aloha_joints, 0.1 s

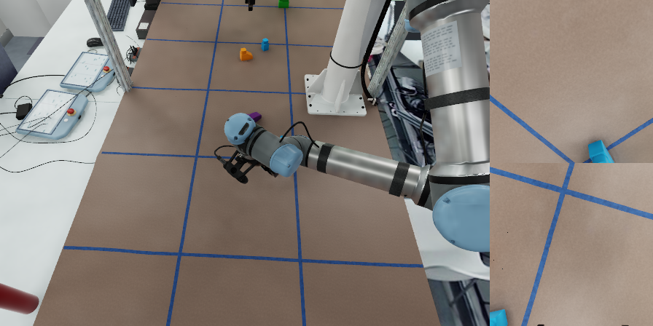R joints 54 -93 120 -86 122 32, 419 -478 168, 4 -1 -100, 26 -97 2, 73. L joints -62 -77 -112 -104 -151 -85, 332 542 166, -26 -28 -93, 73 -68 0, 69. Camera 384 1103 993, 2 -57 -82, -100 -4 1
[-1.080, -1.351, -1.960, -1.817, -2.641, -1.478, 0.79, 0.937, -1.617, 2.098, -1.492, 2.122, 0.559, 0.83]

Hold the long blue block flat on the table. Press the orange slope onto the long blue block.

[-0.939, -1.340, -1.876, -2.370, -2.639, -2.099, 0.79, 0.771, -1.476, 2.094, -1.562, 2.047, 0.660, 0.75]
